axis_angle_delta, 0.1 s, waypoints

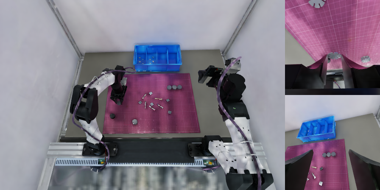R 311 -282 323, 98 7 -17, 2 -96 -28, 84. L 291 209 60, 0 -2 -100, -19 -98 2, 30. Camera -156 14 957, 48 4 -88, 1 -100 -4

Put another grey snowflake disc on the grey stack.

right position: 0.0 0.0 0.0; rotation: -0.50 -0.83 -0.25 0.1
left position: -4.5 -4.0 -0.1; rotation: 0.24 0.96 0.14 0.5; gripper: 2.4
